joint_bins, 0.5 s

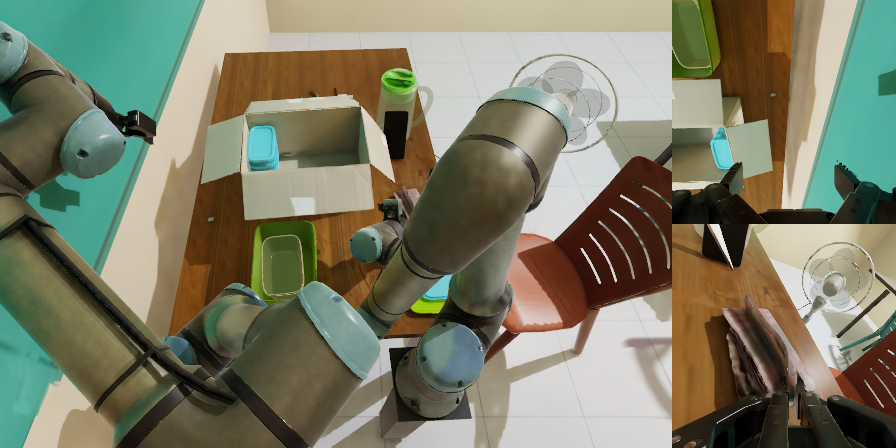R joints -39 -102 -159 -15 37 -116, 419 -297 42, 58 -56 -60, -33 -83 45, 9. L joints -43 -54 -110 -85 70 42, 375 330 436, 48 3 -88, -3 100 1, 88. Camera -191 -40 950, 56 -3 -83, -5 -100 0

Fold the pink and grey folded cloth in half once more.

130 135 129 116 130 131 75 128 128 128 128 128 128 255
